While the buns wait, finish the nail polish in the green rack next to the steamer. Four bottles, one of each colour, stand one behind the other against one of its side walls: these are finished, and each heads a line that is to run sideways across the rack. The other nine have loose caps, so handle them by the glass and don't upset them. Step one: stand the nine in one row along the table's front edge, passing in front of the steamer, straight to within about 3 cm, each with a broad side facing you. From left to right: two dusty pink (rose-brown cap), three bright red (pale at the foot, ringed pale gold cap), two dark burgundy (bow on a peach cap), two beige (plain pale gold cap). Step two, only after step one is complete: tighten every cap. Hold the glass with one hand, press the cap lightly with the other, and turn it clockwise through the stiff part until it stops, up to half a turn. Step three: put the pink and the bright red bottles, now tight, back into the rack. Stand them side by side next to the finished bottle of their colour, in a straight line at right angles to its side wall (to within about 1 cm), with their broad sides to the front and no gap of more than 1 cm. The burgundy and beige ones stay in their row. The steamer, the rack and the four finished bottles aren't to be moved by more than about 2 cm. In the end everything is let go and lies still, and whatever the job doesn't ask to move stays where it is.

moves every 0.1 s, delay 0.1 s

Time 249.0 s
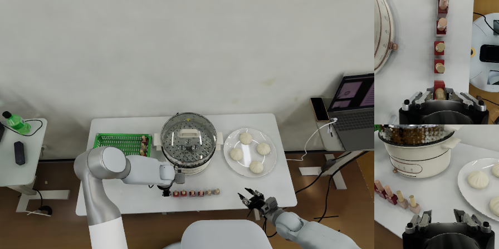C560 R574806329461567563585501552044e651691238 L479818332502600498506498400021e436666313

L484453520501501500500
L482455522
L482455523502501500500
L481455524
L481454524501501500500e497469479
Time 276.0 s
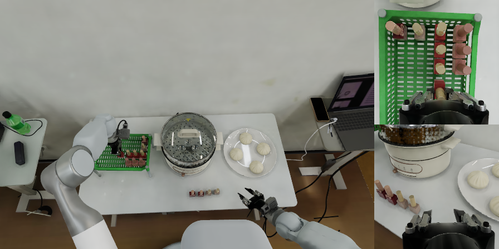C560 R574806329461567563585501552044e651691238 L418797376502600499500499400021e417665305

L506506500
L506506500
L506506500
L505504500
L503502500
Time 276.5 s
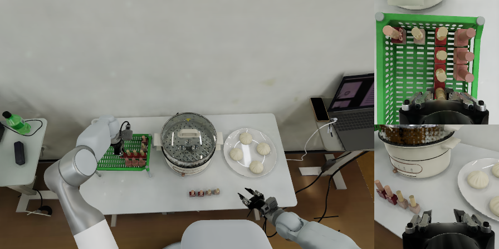C560 R574806329461567563585501552044e651691238 L420800376502600499500499400021e418667306

hold
hold
hold
L501500501500501500514
L501500500500501500507
hold
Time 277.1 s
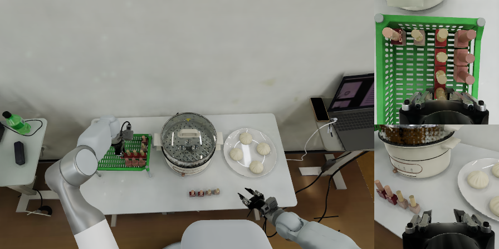C560 R574806329461567563585501552044e651691238 L421800377502600499500499400027e418667307

hold
hold
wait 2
L499485500
L499471500
L499456502
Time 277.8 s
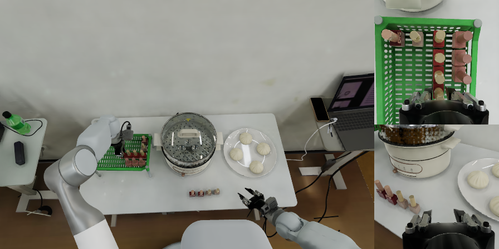C560 R574806329461567563585501552044e651691238 L421797376502600498499498400028e418665306

L499450501
L495448509
L490450516
L485456527
L481461535
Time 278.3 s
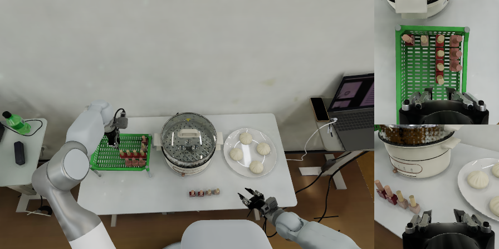C560 R574806329461567563585501552044e651691238 L418773379502600498499498400028e418655301

L487479525
L495494510
hold
hold
hold
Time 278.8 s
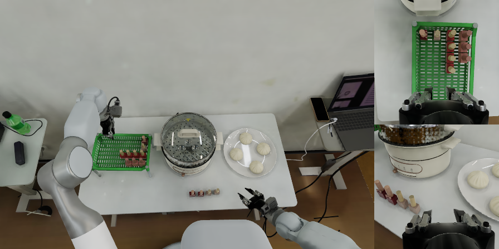C560 R574806329461567563585501552044e651691238 L414766387502600499499499400028e420657303

hold
hold
hold
hold
hold
